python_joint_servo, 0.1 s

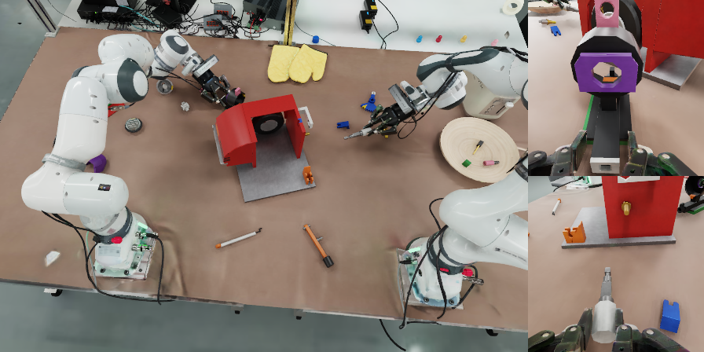R joints -32 31 34 -124 39 120 -136, 458 -326 82, -32 74 -59, 93 37 -4, 24. L joints 0 66 -12 -64 -40 94 134, 598 252 19, -48 -72 -49, -83 55 1, 44. Camera -283 28 1110, 44 3 -90, 9 -100 1
right.servo_j([-0.552, 0.538, 0.595, -2.157, 0.676, 2.098, -2.376])
right.gripper.move(0.024)
left.servo_j([0.007, 1.159, -0.215, -1.117, -0.700, 1.644, 2.341])
left.gripper.move(0.044)

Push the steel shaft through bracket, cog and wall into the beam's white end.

right.servo_j([-0.564, 0.532, 0.604, -2.161, 0.679, 2.089, -2.371])
right.gripper.move(0.000)
left.servo_j([0.007, 1.160, -0.216, -1.116, -0.698, 1.645, 2.349])
